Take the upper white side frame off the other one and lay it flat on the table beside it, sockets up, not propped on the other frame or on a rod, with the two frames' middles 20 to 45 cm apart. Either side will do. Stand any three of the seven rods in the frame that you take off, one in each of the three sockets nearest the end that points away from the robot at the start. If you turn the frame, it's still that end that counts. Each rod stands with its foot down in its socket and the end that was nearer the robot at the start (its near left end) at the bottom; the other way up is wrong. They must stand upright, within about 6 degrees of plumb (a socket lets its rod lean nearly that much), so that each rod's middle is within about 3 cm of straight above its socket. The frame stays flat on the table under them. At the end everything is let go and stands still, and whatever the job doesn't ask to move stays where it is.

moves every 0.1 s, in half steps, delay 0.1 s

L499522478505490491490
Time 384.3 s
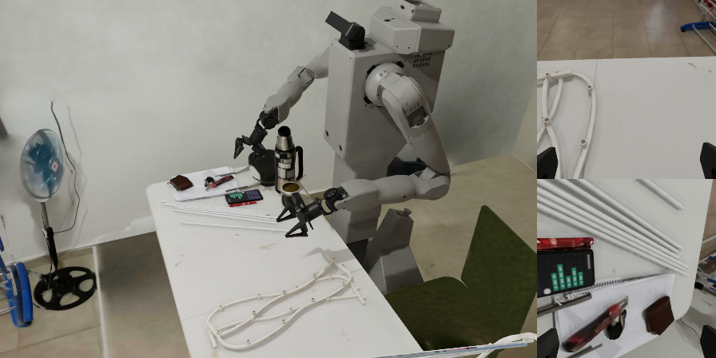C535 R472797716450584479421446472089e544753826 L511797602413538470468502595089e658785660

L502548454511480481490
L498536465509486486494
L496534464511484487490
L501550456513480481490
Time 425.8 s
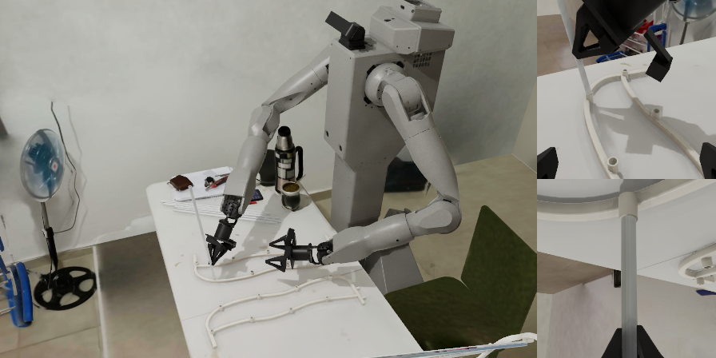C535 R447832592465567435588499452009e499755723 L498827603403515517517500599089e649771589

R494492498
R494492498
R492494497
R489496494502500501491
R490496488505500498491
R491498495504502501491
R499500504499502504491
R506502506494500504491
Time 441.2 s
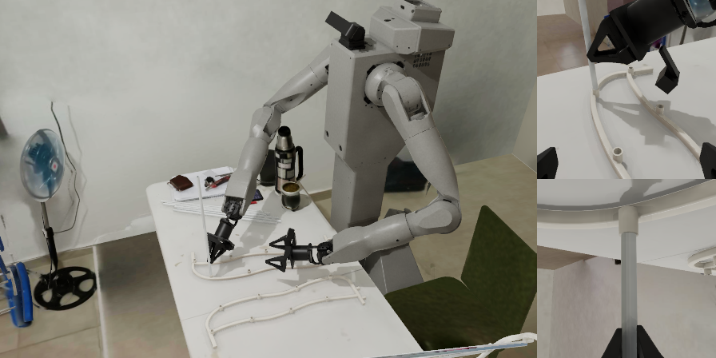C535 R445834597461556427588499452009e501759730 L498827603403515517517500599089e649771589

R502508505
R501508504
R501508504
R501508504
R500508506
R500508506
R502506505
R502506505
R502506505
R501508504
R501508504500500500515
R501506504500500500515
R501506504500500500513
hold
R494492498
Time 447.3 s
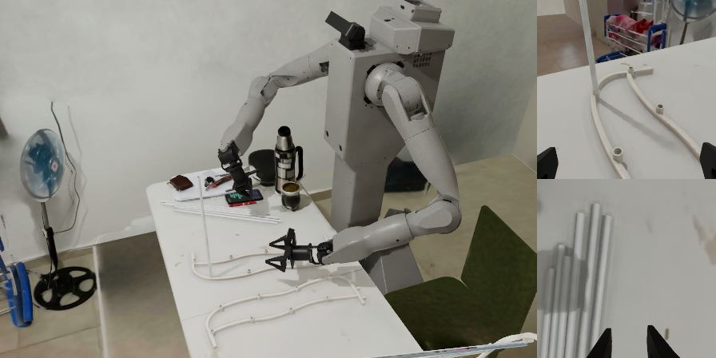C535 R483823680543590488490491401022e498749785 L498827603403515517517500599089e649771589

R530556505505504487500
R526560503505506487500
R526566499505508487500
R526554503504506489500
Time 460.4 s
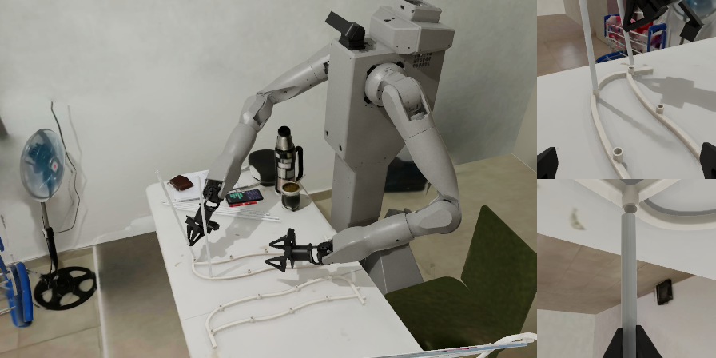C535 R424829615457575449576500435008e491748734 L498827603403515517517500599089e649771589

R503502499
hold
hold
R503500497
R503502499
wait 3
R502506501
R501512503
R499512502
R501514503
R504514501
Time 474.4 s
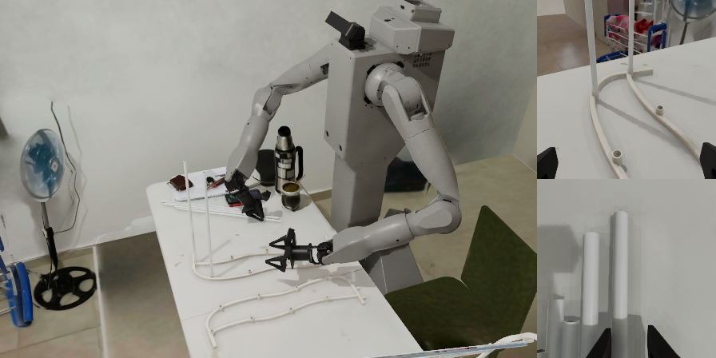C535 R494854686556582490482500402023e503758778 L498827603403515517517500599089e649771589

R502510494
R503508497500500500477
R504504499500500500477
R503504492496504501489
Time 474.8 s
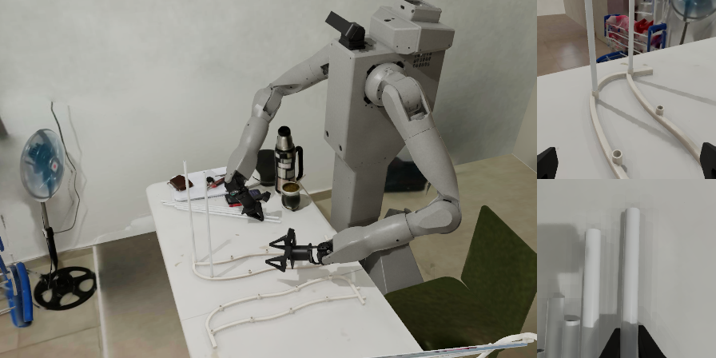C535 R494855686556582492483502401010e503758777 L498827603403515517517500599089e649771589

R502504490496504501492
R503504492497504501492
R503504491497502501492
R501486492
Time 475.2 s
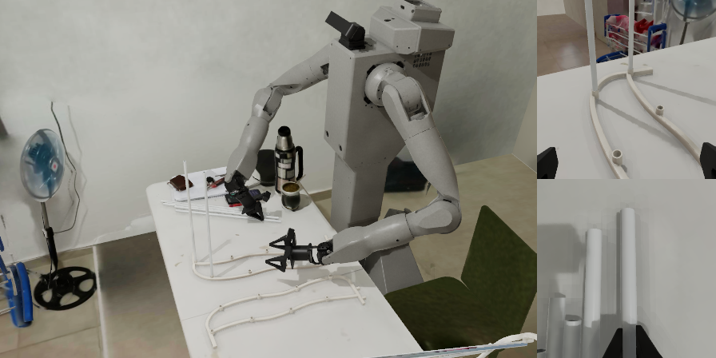C535 R494855686556582491483501401008e503758778 L498827603403515517517500599089e649771589

R503470492
R499436496
R495410502
R483434505
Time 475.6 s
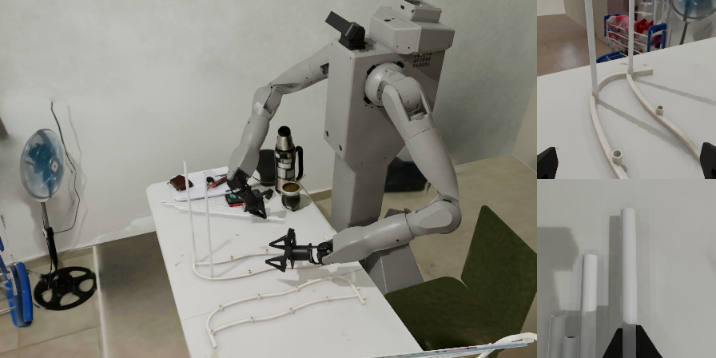C535 R497848684556582490483500402008e502757780 L498827603403515517517500599089e649771589

R482472504
R491498507
R505504508
R503502503
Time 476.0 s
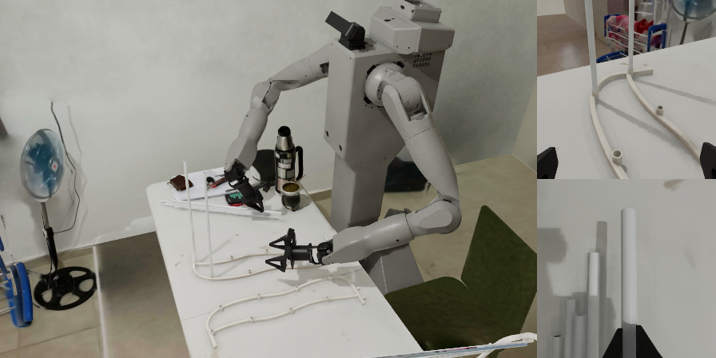C535 R495841684555583489482499402008e501753783 L498827603403515517517500599089e649771589

hold
R496498499
R496496499
R496496499
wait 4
R489488494496490511492
R481474489492480523492
R475462480487476529492
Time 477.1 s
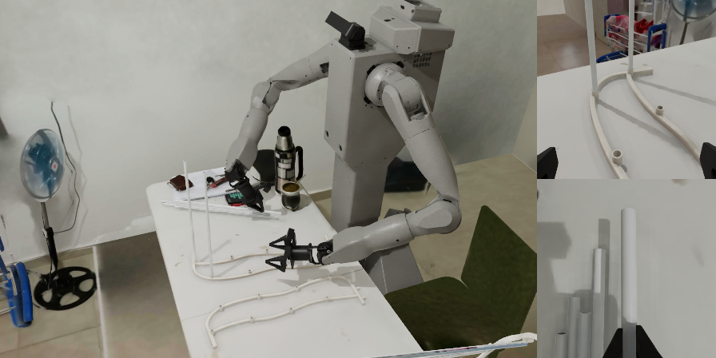C535 R494841685552585492486499401008e501753783 L498827603403515517517500599089e649771589

R471458479485476529492
R471462485487476529492
R472464488487476529492
R478464486487476529492
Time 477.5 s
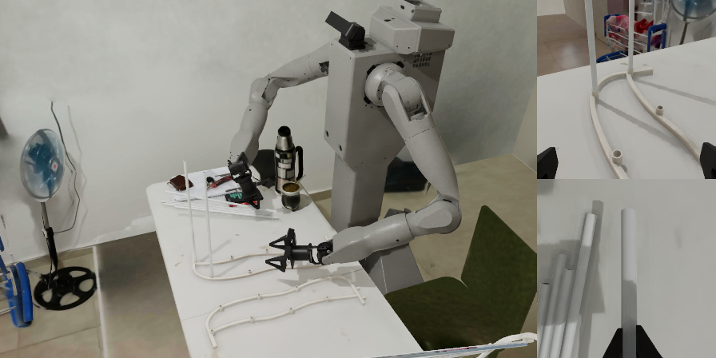C535 R489834681535593492505489401008e498749784 L498827603403515517517500599089e649771589

R478464486487474529492
R476462485488474528492
R476462485488476528492
R474462484489476530492
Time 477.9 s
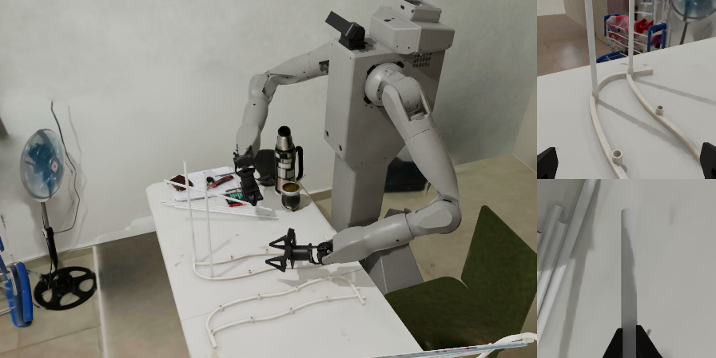C535 R484828678517598488525485404008e496745787 L498827603403515517517500599089e649771589

R477462487489476530492
R479464486488474528492
R478464486488474528492
R476466485490476528492
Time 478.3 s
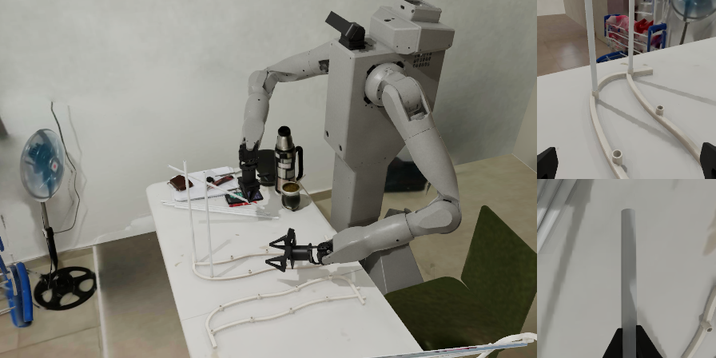C535 R480821675498598482544485412008e495742789 L498827603403515517517500599089e649771589

R478466484490476528492
R481470482488476528492
R481472482488474528492
R482478481490476528492
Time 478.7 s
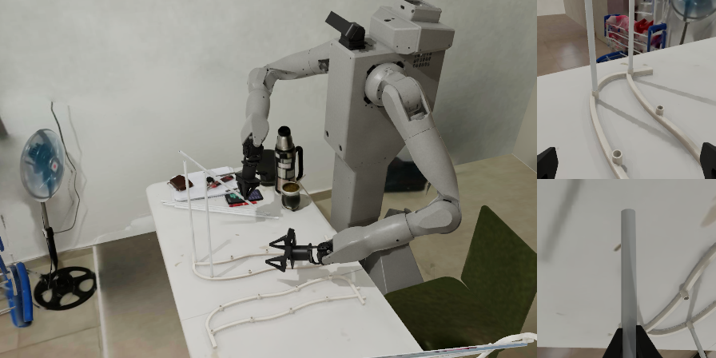C535 R475815671482595473562489422008e495740791 L498827603403515517517500599089e649771589

R482478479489476530492
R485480471489474526492
R484482469490472522492
R477484451491468514492
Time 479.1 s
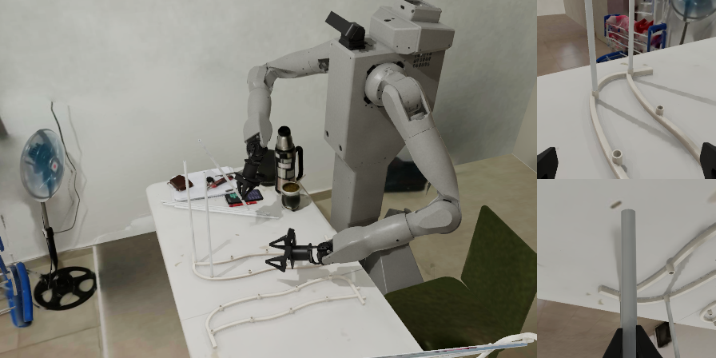C535 R473811666471587461576497436008e494738792 L498827603403515517517500599089e649771589

R474486435491464507492e484498469
R472496426492466505492e481504453
R485506418490466503492
R498512442496476501492
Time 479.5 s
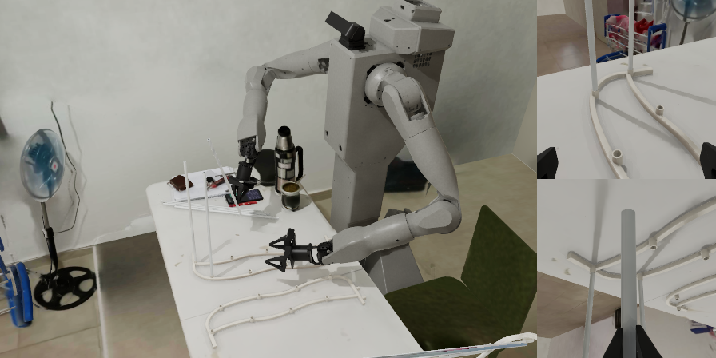C535 R468810654477583449590498456008e491737787 L498827603403515517517500599089e649771589

R491510442495476502492
R487510431492472504492
R486510440494476504492e492514450
R490506433495476502492e494520445
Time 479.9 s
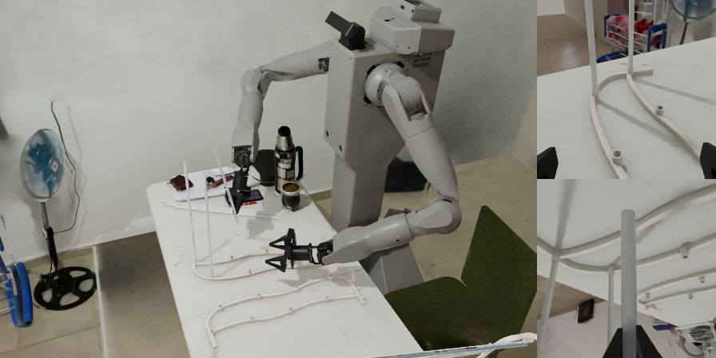C535 R466814643486581443596498473008e488737777 L498827603403515517517500599089e649771589

R498516429494472500492
R504524442496476501492
R497514439495476502492
R490504435493474502492e494508440
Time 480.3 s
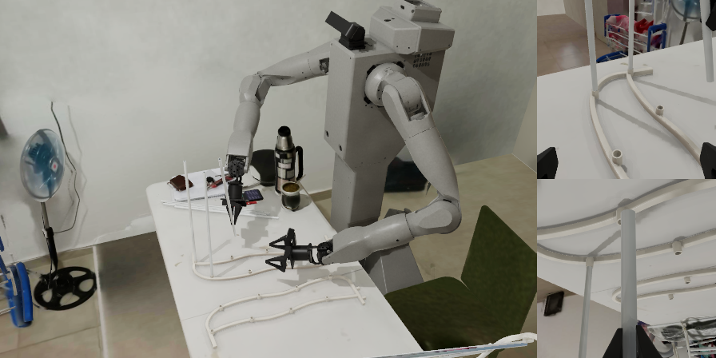C535 R466818632496579439599497490008e486739766 L498827603403515517517500599089e649771589

R484504439492478504492e497508439
R494504457495488502492
R507522481500490500492
R504522484500492500492
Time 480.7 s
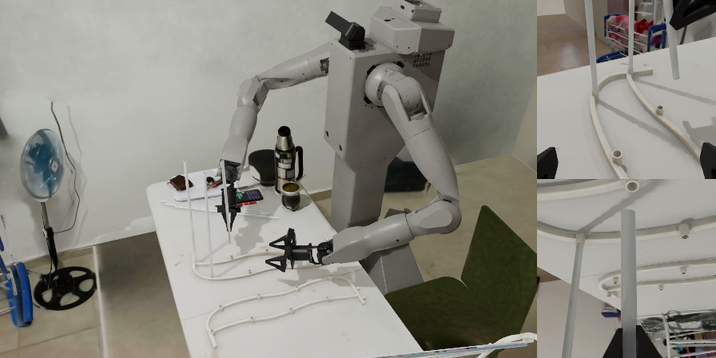C535 R463819623502576435600499503008e485740758 L498827603403515517517500599089e649771589

R500520483498494499492
R501518485
R502514488498496499492
R504516489500494500492
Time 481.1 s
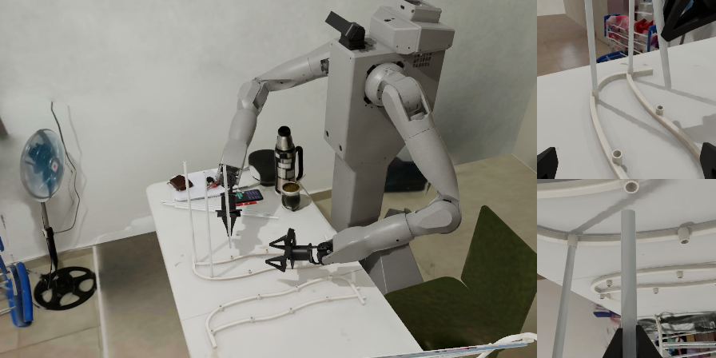C535 R463822620504575435600500506008e486741754 L498827603403515517517500599089e649771589

R505516491
R504514489500496500492
R506512489
R505508493
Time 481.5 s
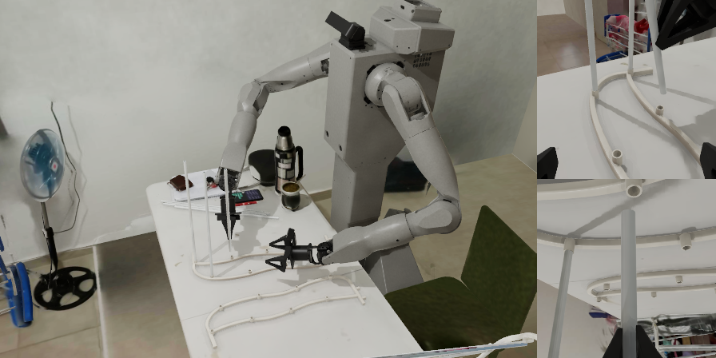C535 R463824619506576435600500509008e486741752 L498827603403515517517500599089e649771589

R507504498
R506502500
R504502499
R504502499
R504502499
R504502499
R504502499
R504502499
R504502499
hold
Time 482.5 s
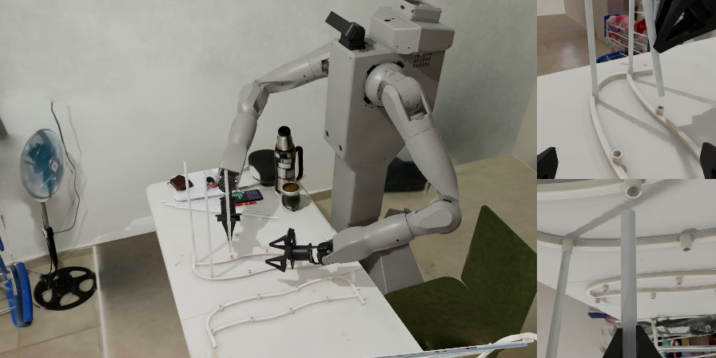C535 R463825618506576435600500509008e486742751 L498827603403515517517500599089e649771589

hold
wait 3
R500506500
R502510501
R503516503
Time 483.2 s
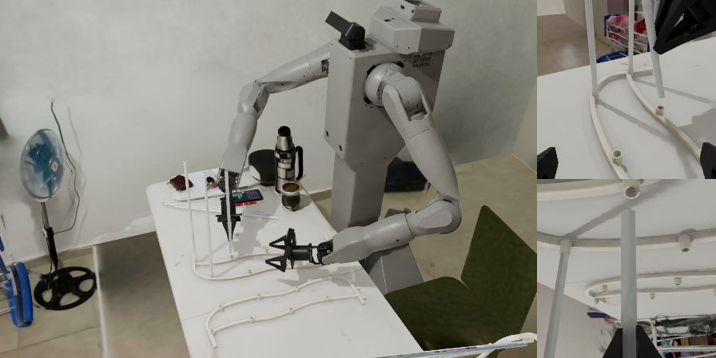C535 R463826618506575435600500509008e486742751 L498827603403515517517500599089e649771589

R505518504
R502518505
R501510503
hold
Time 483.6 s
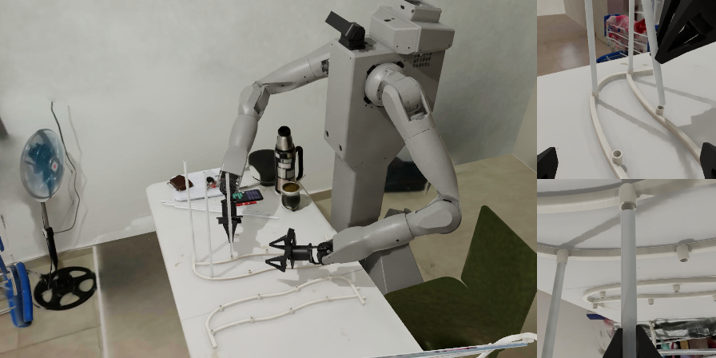C535 R464829619506576435600500509008e487743750 L498827603403515517517500599089e649771589

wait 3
R498502499
R496506499
R498508499
R502512501
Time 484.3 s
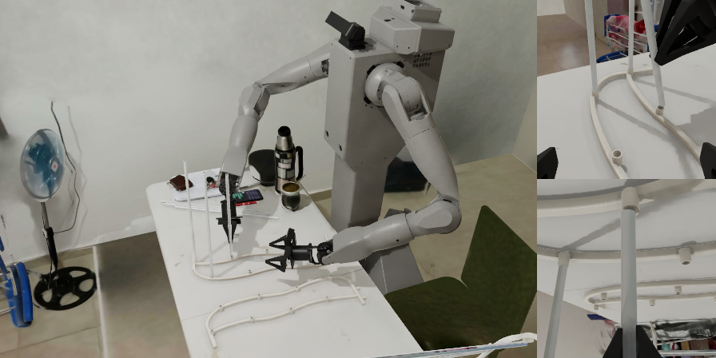C535 R463829619506575435600500509008e487744750 L498827603403515517517500599089e649771589

R504510501
R503506503
R503504503
R501504503
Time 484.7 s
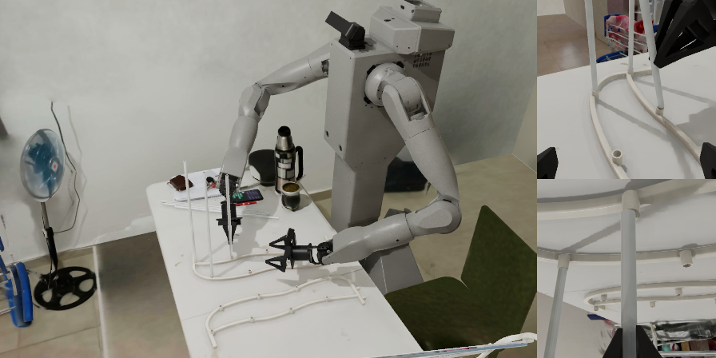C535 R464830619506575435600500509008e487744750 L498827603403515517517500599089e649771589

R501504503
R503504503
R503502503
R501504503
R499504504
R501504503
R503504503
R503502503
R501502503
R501504503
R503504503
R507504505
R505504504
R502504505
R501504504
R501504504
R499504504
R499502504
R499504504
R498504506
R499502504
R499502504
R499502504
R499504504
hold
R501506503
R499508502
R500508500
R504510499
R504510501496498499492
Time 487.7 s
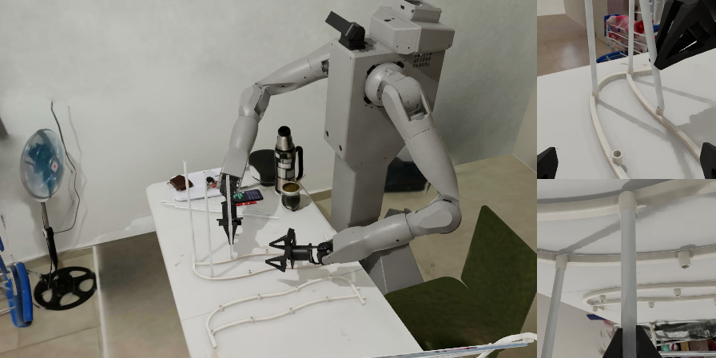C535 R464831619506575434600500509008e488744750 L498827603403515517517500599089e649771589

R506510502492498497492
R502512511490500498492
R501508515488500498492
R499510521488500498492
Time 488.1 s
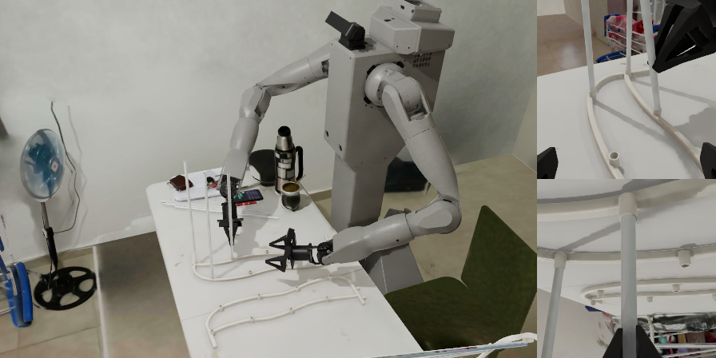C535 R465831618507571430599500510008e489746750 L498827603403515517517500599089e649771589

R497510520492502497492
R498508518490502498492
R496508518486500497492
R496508516490500498492
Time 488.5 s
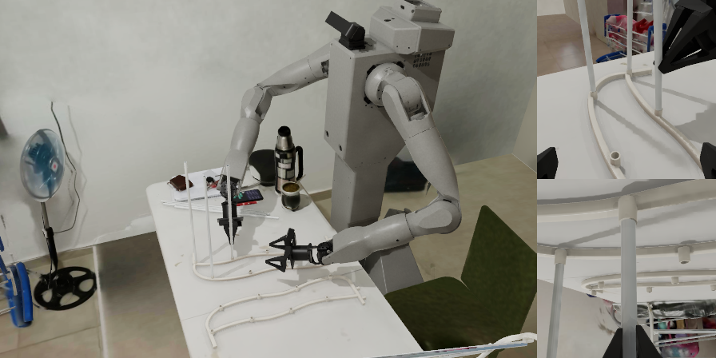C535 R465832620508565424599500510008e490748754 L498827603403515517517500599089e649771589

R500506511
R497500503
R495498502
R495498502
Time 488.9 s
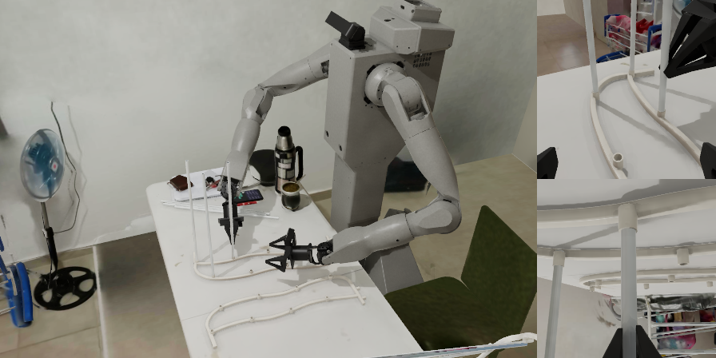C535 R465833622509562422599500511008e491749756 L498827603403515517517500599089e649771589

R495498502
R492500504
R492500504
R495498502
R496498501
R495498502
R495498502
R495498502
R494504506496500499492
R494508511490502498492
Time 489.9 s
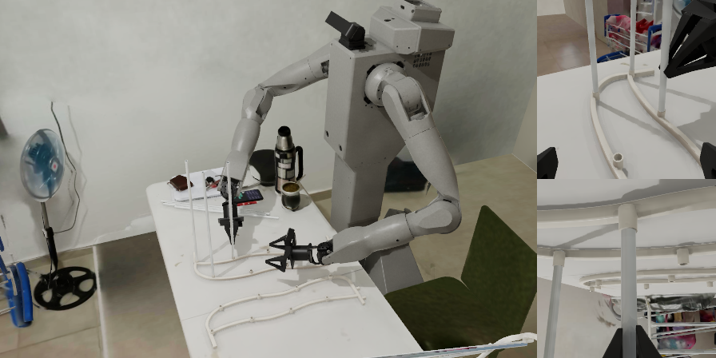C535 R465833622509562422599500511008e491749756 L498827603403515517517500599089e649771589

R497508508492500499492
R501514509496500499492
R499510504496500501492
R501506503496500501516
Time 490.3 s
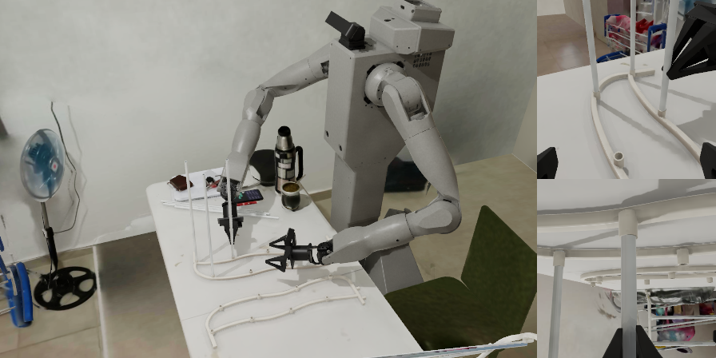C535 R464834623509558419599500511008e492751757 L498827603403515517517500599089e649771589

R502504501498500499516
R502502501499500497514
hold
hold
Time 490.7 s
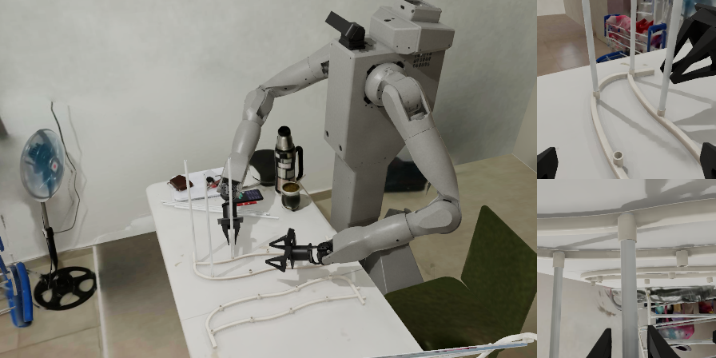C535 R464835623509558419599500511023e492751757 L498827603403515517517500599089e649771589

hold
hold
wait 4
R497492525
R494484551
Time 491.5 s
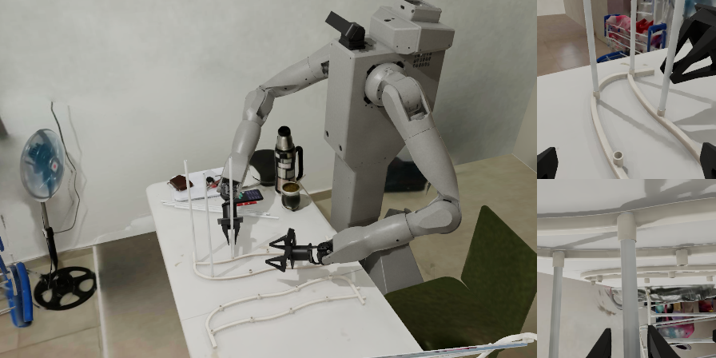C535 R464835624509557418599499511023e492751759 L498827603403515517517500599089e649771589

R486458580501502503522
R482434591501502503522
R477412587501502503540
R473404580501502503540
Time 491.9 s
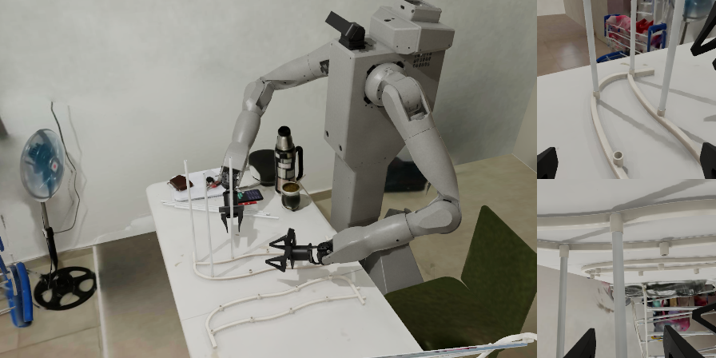C535 R465827637510557419599499511049e491746772 L498827603403515517517500599089e649771589

R481438546501502503535
R489476519499500502516
R500500500500500500506
R509506499
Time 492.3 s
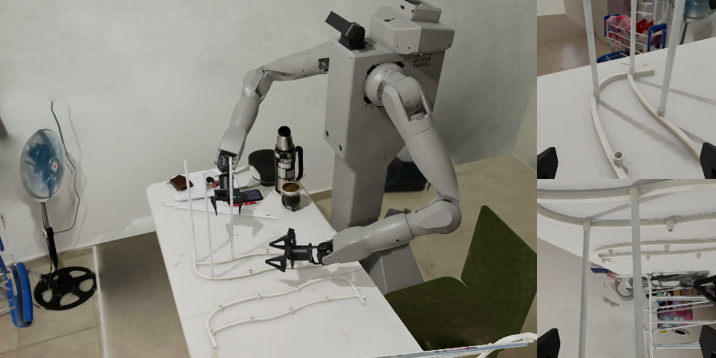C535 R460816645507557418600500509088e490738782 L498827603403515517517500599089e649771589

R507504498
R505502498
R504502499
hold
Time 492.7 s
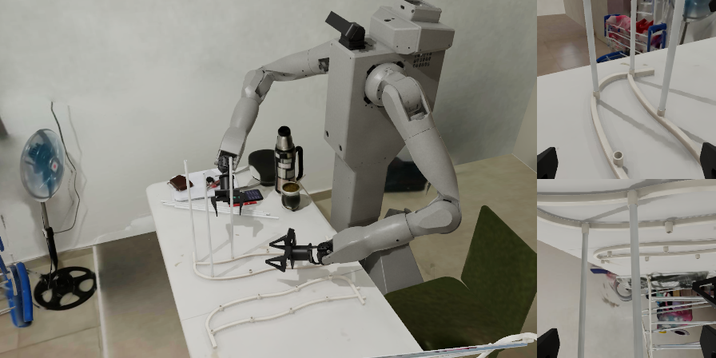C535 R460816646508557418600500509089e490739782 L498827603403515517517500599089e649771589

hold
hold
hold
hold
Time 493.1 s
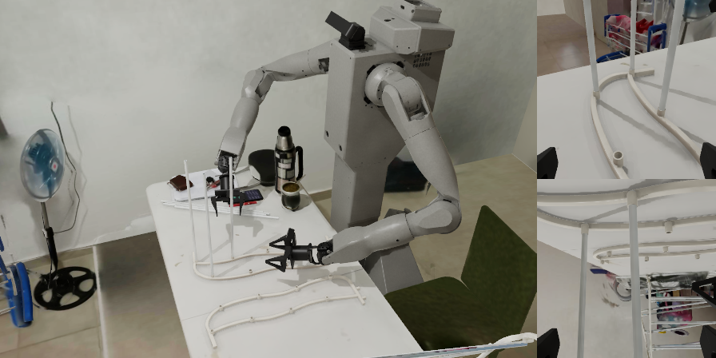C535 R461816646508557418600500510089e490739782 L498827603403515517517500599089e649771589

hold
hold
hold
hold
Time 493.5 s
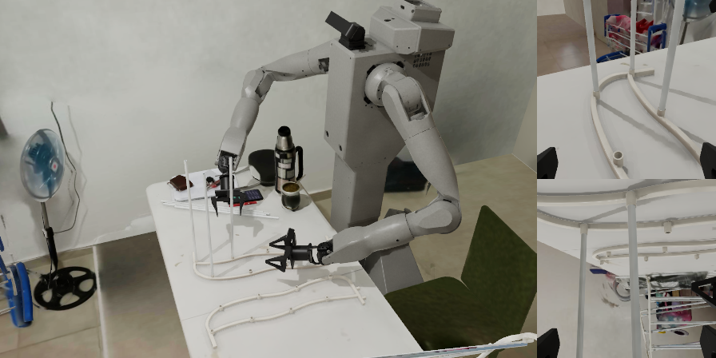C535 R461816646508557418600500510089e490739782 L498827603403515517517500599089e649771589

hold
hold
hold
